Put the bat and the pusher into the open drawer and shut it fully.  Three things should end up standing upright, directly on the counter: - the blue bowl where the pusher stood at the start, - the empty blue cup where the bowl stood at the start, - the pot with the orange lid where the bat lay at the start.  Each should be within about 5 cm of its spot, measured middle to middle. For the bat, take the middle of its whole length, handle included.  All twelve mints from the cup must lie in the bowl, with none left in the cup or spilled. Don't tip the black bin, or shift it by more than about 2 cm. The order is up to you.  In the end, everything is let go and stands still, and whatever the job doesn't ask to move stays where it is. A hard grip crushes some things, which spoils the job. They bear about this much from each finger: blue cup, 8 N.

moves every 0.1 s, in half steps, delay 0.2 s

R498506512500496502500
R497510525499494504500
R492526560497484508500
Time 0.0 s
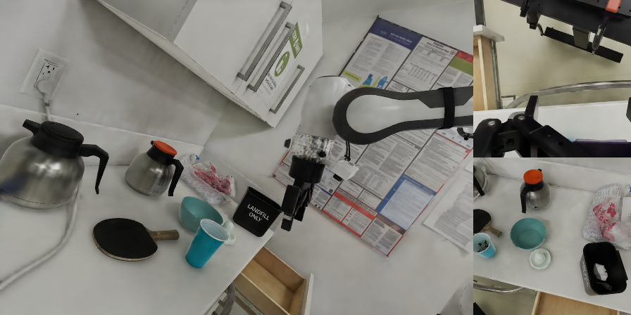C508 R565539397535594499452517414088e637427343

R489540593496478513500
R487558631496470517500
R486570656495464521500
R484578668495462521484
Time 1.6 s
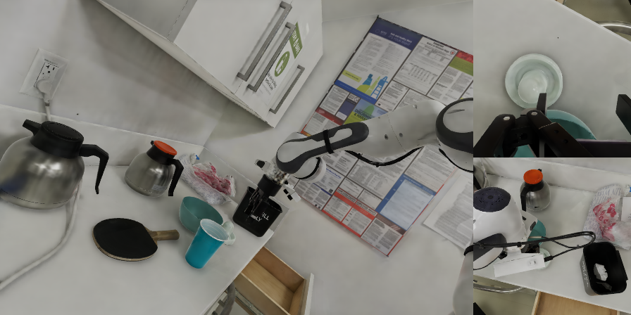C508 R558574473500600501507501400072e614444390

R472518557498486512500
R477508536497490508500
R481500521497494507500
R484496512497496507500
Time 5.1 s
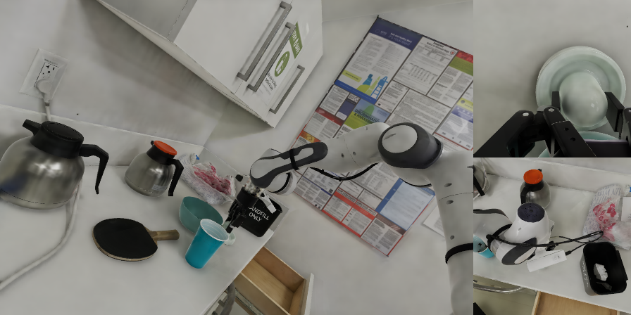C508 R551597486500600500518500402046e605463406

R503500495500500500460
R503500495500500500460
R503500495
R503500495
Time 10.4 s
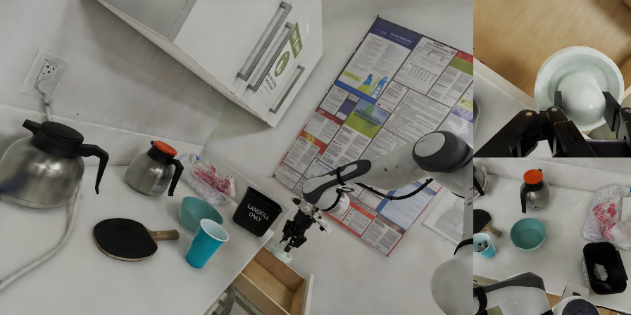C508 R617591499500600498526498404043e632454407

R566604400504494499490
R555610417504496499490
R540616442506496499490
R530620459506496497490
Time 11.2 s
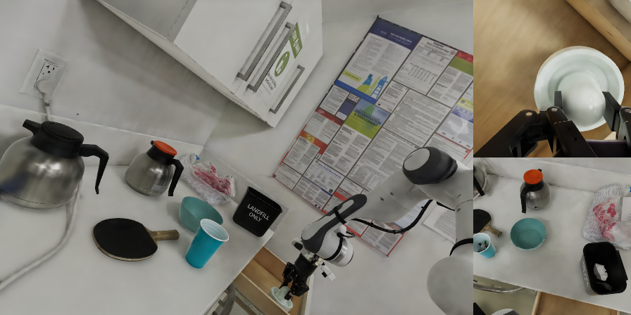C508 R632623477499600498529498404043e638464416

R510560513506498497490
R510542513506498497490
R510522511506496497490
R509510509506496497490
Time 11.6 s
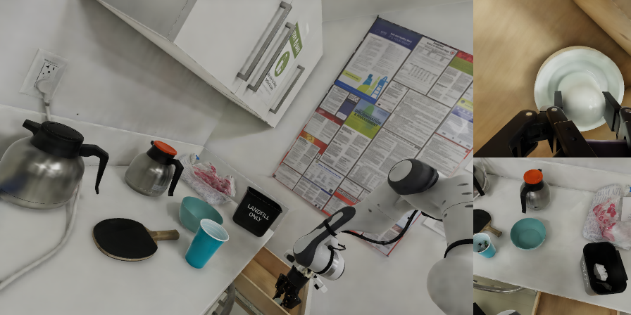C508 R632636476498600497529498404043e638473421

R509502507506496497490
R511498505506498497490
R510498503506498497490
R510500501506498497490
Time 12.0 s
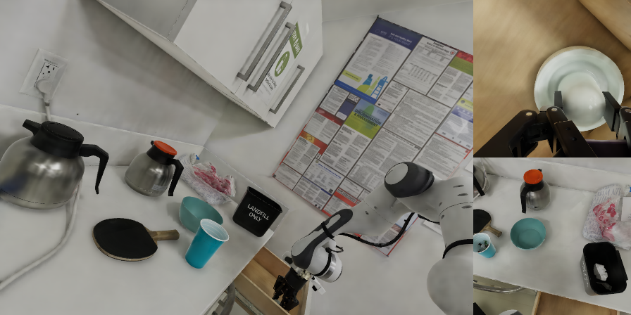C508 R632638477498600498529498404043e638476422

R508500499
R505500493
R501498492
R499498494
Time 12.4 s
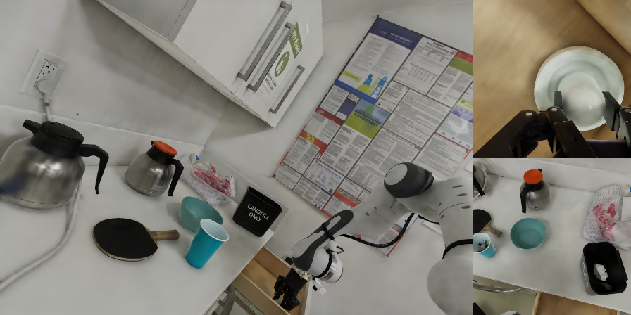C508 R633638478499600500531500405043e639476422

R499496494
R499496494
R499496494
R499496494
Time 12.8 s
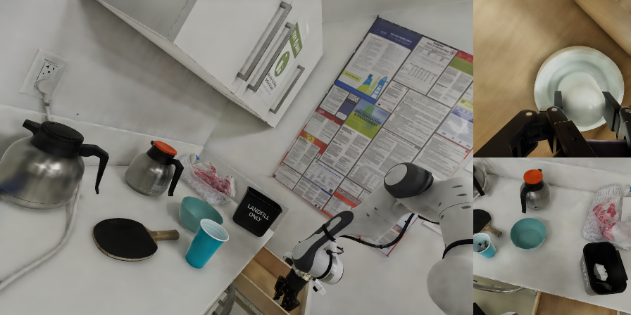C508 R633638478500600501530501405043e639476422

R497496496
R498496498
hold
R498496502
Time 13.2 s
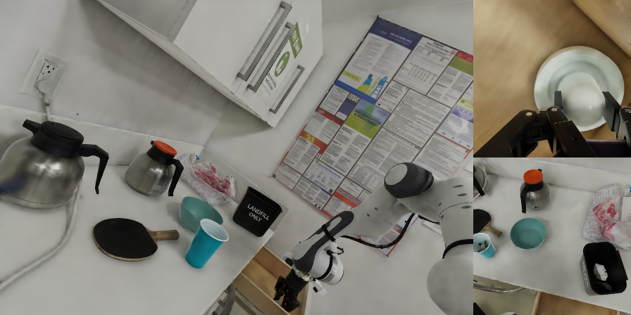C508 R633638477500600500530500404043e639476422

R498496502
R498496502
R498496502
hold
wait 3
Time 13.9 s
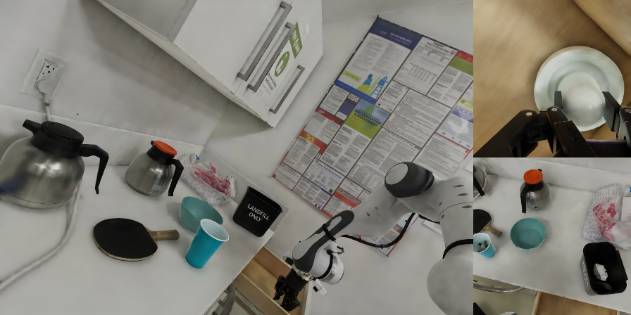C508 R633638478500600501530501405043e639475422

hold
R502502500498500498520
R502502500498500498520
R502500500498500500520
R502500502500500500512
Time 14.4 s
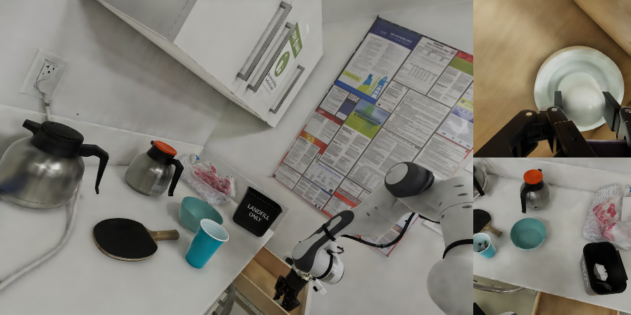C508 R633638477500600500530500405047e638475422

hold
hold
R502504500
hold
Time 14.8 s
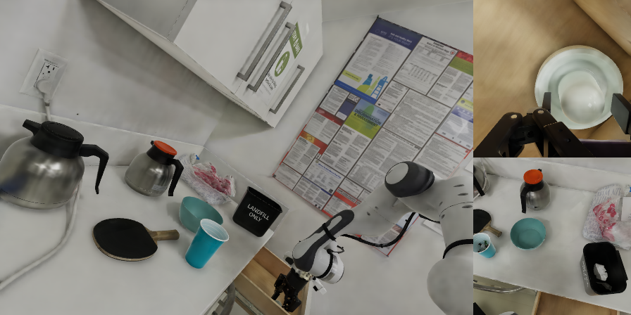C508 R633637478500600500530500405063e638474422

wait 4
R500490500
R500478500
R492444499
R486410498500498500500
R459386494500494498500
R432372488500492498500
R396368479500490498500
R371370474500488498500
